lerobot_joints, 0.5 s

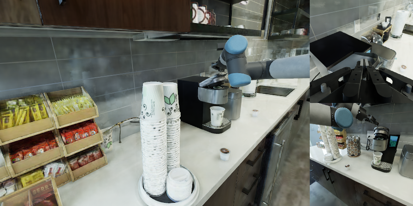R joints -207 -74 83 -163 -106 7, 707 -292 409, 64 -64 -43, -70 -71 0, 1. Camera 164 510 516, 81 -51 -31, -55 -83 -6
{"j1.pos": -207.5, "j2.pos": -73.8, "j3.pos": 83.4, "j4.pos": -163.3, "j5.pos": -105.7, "j6.pos": 7.5, "grip.pos": 1}

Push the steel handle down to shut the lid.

{"j1.pos": -209.1, "j2.pos": -75.3, "j3.pos": 89.6, "j4.pos": -168.1, "j5.pos": -104.3, "j6.pos": 6.7, "grip.pos": 0}
